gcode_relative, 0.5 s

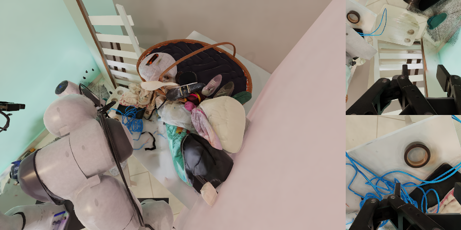R 523 3 117, 11 -21 -97, 91 42 1, 76. L 422 266 406, 47 -7 -88, 16 99 0, 45. Camera 96 -374 975, 44 0 -90, -1 -100 0

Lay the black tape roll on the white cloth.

T1 G91 G1 X0.1 Y2.4 Z-48.1 A0.2 B0.0 C-0.2 S75.9
T2 G91 G1 X0.0 Y0.0 Z0.0 A0.0 B0.0 C0.0 S44.3
